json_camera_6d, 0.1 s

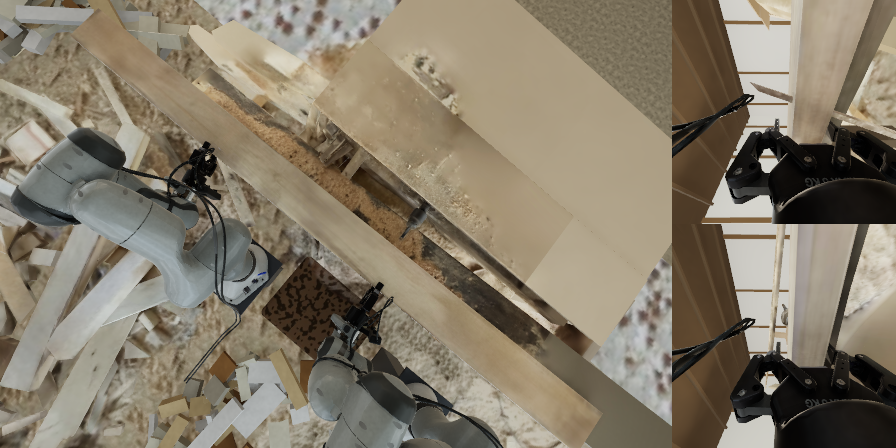R 154 210 1041, 57 -81 12, 0 14 99, 75. L -467 -289 1111, 43 -89 12, 1 14 99, 76. Camera 1094, 0 -14 -99
{"right": {"position": [0.154, 0.210, 1.041], "rotation": [0.821, 0.566, -0.081, 0.001, 0.141, 0.990], "gripper": 0.075}, "left": {"position": [-0.467, -0.289, 1.111], "rotation": [0.903, 0.426, -0.066, 0.006, 0.141, 0.990], "gripper": 0.076}}

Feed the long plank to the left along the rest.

{"right": {"position": [0.153, 0.211, 1.041], "rotation": [0.821, 0.565, -0.081, 0.001, 0.140, 0.990], "gripper": 0.075}, "left": {"position": [-0.465, -0.291, 1.112], "rotation": [0.905, 0.421, -0.065, 0.004, 0.144, 0.990], "gripper": 0.075}}
